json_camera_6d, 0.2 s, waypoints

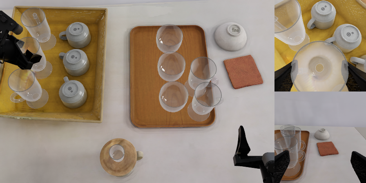R 300 95 676, 2 -81 58, 100 -1 -4, 100. L -322 -119 849, 38 -7 92, 77 58 -27, 70. Camera 863, -1 -40 -92
{"right": {"position": [0.300, 0.095, 0.676], "rotation": [-0.040, -0.581, -0.813, 0.999, -0.008, -0.043], "gripper": 0.100}, "left": {"position": [-0.322, -0.119, 0.849], "rotation": [0.513, -0.813, -0.276, 0.770, 0.578, -0.271], "gripper": 0.070}}

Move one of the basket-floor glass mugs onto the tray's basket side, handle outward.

{"right": {"position": [0.300, 0.095, 0.676], "rotation": [-0.040, -0.581, -0.813, 0.999, -0.008, -0.044], "gripper": 0.100}, "left": {"position": [-0.321, -0.120, 0.850], "rotation": [0.512, -0.815, -0.272, 0.776, 0.574, -0.261], "gripper": 0.052}}
